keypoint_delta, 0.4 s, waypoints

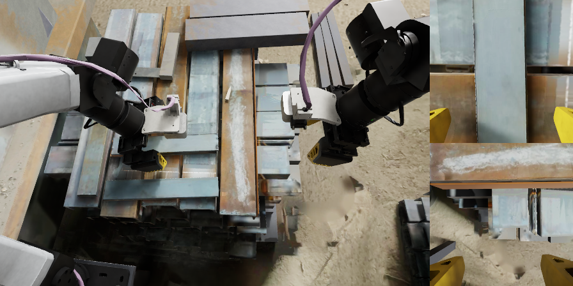R 146 454 213, -41 91 -1, 1 2 100, 61. L -139 531 246, 40 91 0, 1 -1 -100, 84. Camera 554, -5 91 41, 100 5 0

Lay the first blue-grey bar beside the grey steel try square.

R500500500500500495500500504 L500499500500500541501499460
